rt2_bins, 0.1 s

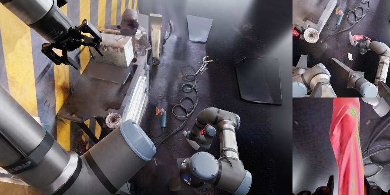R 502 -616 342, 53 -19 -83, 33 94 -1, 45. L 241 163 1530, 11 -33 -94, 19 -92 34, 87. Camera -126 5 1850, 57 -2 -82, -6 -100 -2

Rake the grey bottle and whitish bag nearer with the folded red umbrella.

0 125 131 128 129 128 128 237 128 128 128 128 128 128 2
